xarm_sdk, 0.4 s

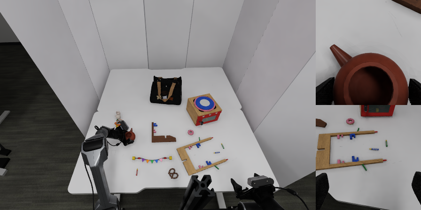R 101 -285 237, 83 12 -55, 17 -98 5, 101. L 448 293 29, 34 -50 -80, -83 -56 0, 85. Camera -129 78 961, 68 1 -73, 0 -100 -2
right.set_servo_cartesian([101.1, -284.8, 236.6, 174.6, -56.3, 14.6])
right.set_gripper_position(850)
left.set_servo_cartesian([447.9, 293.1, 29.0, 180.0, -37.3, -56.2])
left.set_gripper_position(722)

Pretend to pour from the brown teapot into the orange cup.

right.set_servo_cartesian([101.1, -284.9, 236.7, 174.6, -56.4, 14.6])
left.set_servo_cartesian([453.8, 294.5, 66.0, 179.4, -37.7, -49.0])
left.set_gripper_position(610)
